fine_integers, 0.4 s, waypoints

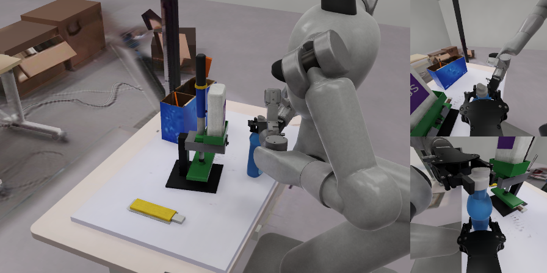R 193 -84 82, 17 93 -34, 98 -18 0, 47. L 193 -71 197, 44 -88 -19, -90 -45 -1, 32. Camera -165 1132 935, 35 -76 -54, -91 -42 0
19301,-8420,8178,-16092,-13479,-11350,4660,19317,-7103,19661,17059,-10624,14195,3233

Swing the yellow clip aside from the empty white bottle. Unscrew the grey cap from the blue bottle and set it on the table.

19301,-8420,8177,-16111,-13446,-11351,102,19118,-7091,20749,17057,-10625,14136,0
